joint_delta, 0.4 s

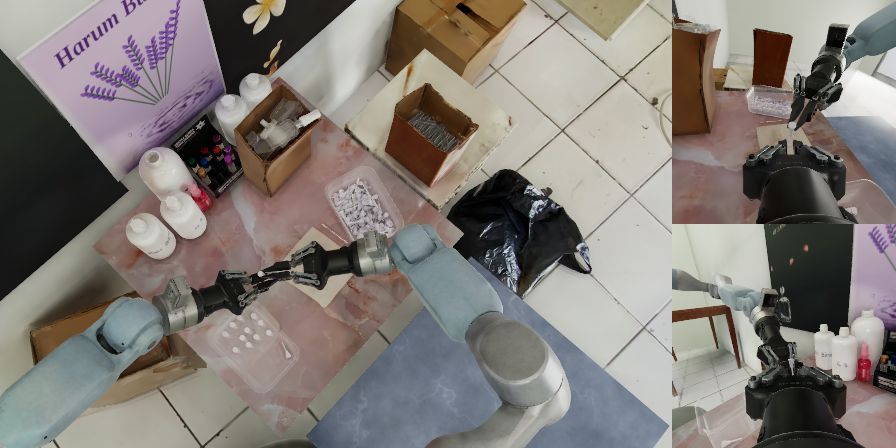R joints -151 -18 80 75 93 33 -64, 471 -276 157, 32 93 -18, 94 -34 -9, 9. L joints -17 -79 70 -75 -78 15 18, 469 -289 103, 2 -86 -51, -98 -11 16, 12. Camera 213 -298 1233, 26 -13 -96, -44 -90 0

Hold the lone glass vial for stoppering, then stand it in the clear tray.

R487493499487509512494491 L500500500500500500500488
